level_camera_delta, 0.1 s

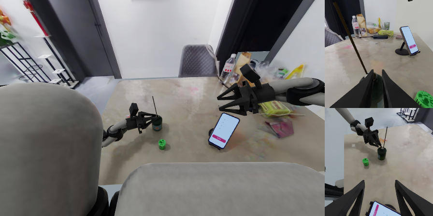R 214 275 291, -83 53 19, 22 -1 97, 56. L -43 424 349, 93 4 36, 36 2 -93, 15. Base. Camera 543, 0 72 70, 100 1 0

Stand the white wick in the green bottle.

R500500500500500500501 L501496498501501498499 B500500500
